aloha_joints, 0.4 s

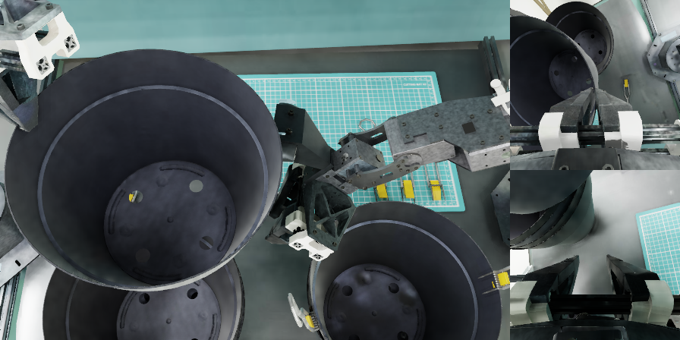R joints 5 0 22 8 28 14, -56 -3 176, -12 63 -77, 95 -15 -28, 38. L joints 6 -16 -17 -23 118 107, -42 225 424, -34 -7 -94, 35 92 -20, 1. Camera -275 16 767, 45 1 -89, -1 -100 -2
[0.111, -0.275, -0.290, -0.398, 2.061, 1.863, 0.02, 0.083, -0.003, 0.390, 0.144, 0.487, 0.236, 0.67]

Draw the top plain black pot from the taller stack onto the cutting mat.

[0.294, -0.200, -0.334, -0.397, 2.046, 1.917, 0.00, -0.049, -0.083, 0.509, 0.346, 0.530, 0.140, 0.68]
